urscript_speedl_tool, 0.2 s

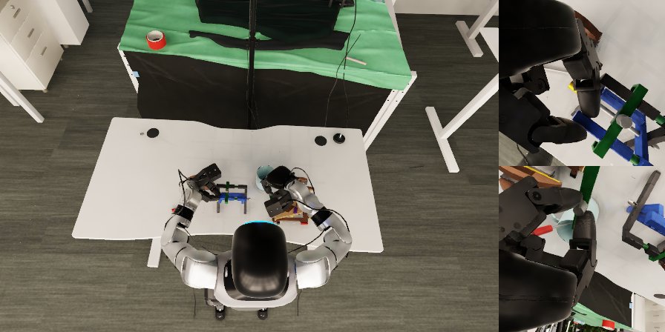R 105 971 443, -6 100 0, -80 -5 60, 9, tips 4 75 128, 3 93 124, -44 44 62. L -97 1017 442, 64 67 -39, 1 -51 -86, 12, tips 18 -72 127, 17 -87 130, -33 -36 59. Camera 1129, 2 87 50, 100 -2 0

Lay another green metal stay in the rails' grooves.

speedl(in_tool([0.064, 0.120, 0.006, -0.06, 0.10, 0.19]), a=5) # right
rq_move(255) # right
set_thumb([0.000, 0.000, 0.000]) # right
set_index([0.000, 0.000, 0.000]) # right
set_middle([0.000, 0.000, 0.000]) # right
speedl(in_tool([0.000, 0.000, 0.000, 0.00, 0.00, 0.00]), a=5) # left
rq_move(255) # left
set_thumb([0.000, 0.000, 0.000]) # left
set_index([0.000, 0.000, 0.000]) # left
set_middle([0.000, 0.000, 0.000]) # left
